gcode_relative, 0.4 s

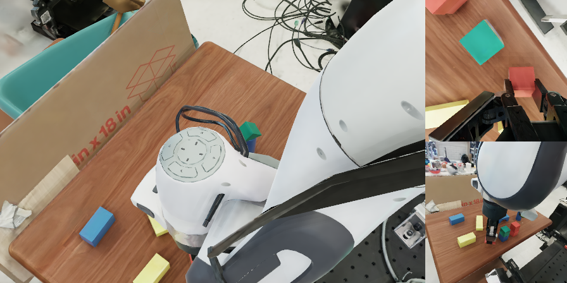R 464 145 43, 0 0 -100, -80 60 0, 28. Camera 291 331 836, 32 -40 -86, -78 -62 0

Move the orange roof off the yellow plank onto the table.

G91 G1 X-0.2 Y0.1 Z-14.4 A0.0 B0.1 C-0.1 S0.0
